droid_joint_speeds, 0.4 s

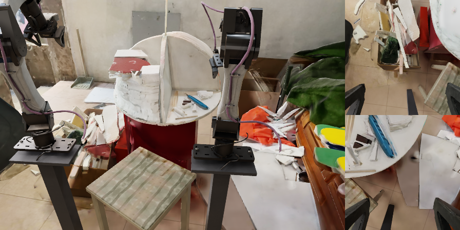R joints -6 79 66 -54 -6 -18, 319 -326 774, 41 7 -91, 23 -97 3, 70. L joints 14 75 92 -78 5 11, 281 363 900, 48 3 -87, 2 -100 -2, 90. Camera -647 -187 1158, 85 6 -52, 7 -100 0

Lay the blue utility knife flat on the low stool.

[0.07, 0.23, -0.23, 0.45, -0.09, -0.23, 0.30, 0.00, 0.00, 0.00, 0.00, 0.00, 0.00, 0.00]
